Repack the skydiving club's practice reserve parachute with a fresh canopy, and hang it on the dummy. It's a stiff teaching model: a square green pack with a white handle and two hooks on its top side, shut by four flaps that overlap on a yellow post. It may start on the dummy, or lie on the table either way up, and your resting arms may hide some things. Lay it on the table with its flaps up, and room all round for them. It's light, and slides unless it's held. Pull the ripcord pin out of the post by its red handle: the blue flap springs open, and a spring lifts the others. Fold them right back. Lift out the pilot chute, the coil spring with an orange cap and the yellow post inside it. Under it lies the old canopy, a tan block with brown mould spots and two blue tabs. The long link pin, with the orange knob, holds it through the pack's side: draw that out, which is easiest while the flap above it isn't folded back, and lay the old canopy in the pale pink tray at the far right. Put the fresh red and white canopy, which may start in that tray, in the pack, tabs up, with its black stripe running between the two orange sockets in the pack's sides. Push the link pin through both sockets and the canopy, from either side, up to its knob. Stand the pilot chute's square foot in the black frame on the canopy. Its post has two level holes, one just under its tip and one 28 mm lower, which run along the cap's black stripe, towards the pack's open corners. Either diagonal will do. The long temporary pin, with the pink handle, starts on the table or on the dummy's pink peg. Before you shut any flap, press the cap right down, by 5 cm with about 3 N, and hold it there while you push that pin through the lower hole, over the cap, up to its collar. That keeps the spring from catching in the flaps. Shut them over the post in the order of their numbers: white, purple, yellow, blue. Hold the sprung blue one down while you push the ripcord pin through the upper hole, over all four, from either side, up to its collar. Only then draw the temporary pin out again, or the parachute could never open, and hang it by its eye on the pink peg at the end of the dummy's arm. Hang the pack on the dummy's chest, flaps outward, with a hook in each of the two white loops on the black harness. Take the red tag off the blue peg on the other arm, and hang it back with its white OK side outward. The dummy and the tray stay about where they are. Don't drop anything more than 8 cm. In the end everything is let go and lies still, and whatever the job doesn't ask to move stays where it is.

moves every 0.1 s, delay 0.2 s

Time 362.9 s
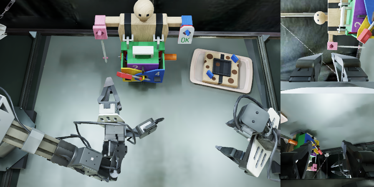C567 R552654287445577533449500414060 L482643322501495600500400495017

L499500498
L498501498
L499500498
L499501498
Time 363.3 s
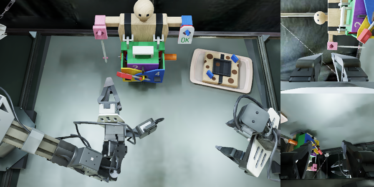C567 R552654287445577533449500414060 L482643322501495600500400495017

hold
L499501498
L499501498
hold
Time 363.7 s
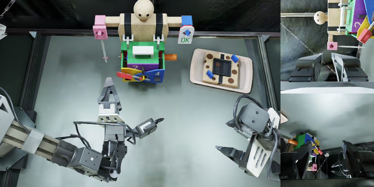C567 R552654287445577533449500414060 L482643322501495600500400495017

hold
hold
hold
hold
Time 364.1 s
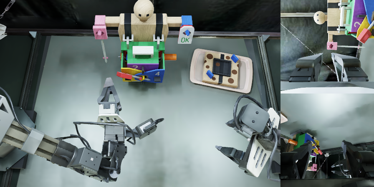C567 R552654287445577533449500414060 L482643322501496600500400496017

done
